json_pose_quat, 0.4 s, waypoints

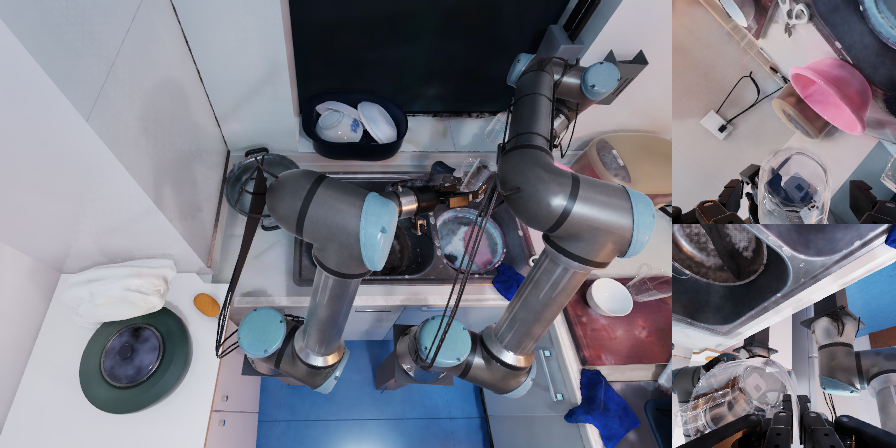R 407 -383 249, -65 63 -44, -69 -72 0, 7. L 384 -302 225, 33 -94 -11, 67 31 -68, 88. Camera -168 42 1004, 48 1 -87, 4 -100 1
{"right": {"position": [0.407, -0.383, 0.249], "rotation": [0.200, -0.786, 0.316, 0.492], "gripper": 0.007}, "left": {"position": [0.384, -0.302, 0.225], "rotation": [0.366, 0.179, 0.723, -0.558], "gripper": 0.088}}

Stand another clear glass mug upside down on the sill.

{"right": {"position": [0.407, -0.382, 0.250], "rotation": [0.201, -0.784, 0.318, 0.494], "gripper": 0.000}, "left": {"position": [0.392, -0.323, 0.223], "rotation": [0.366, 0.179, 0.723, -0.559]}}
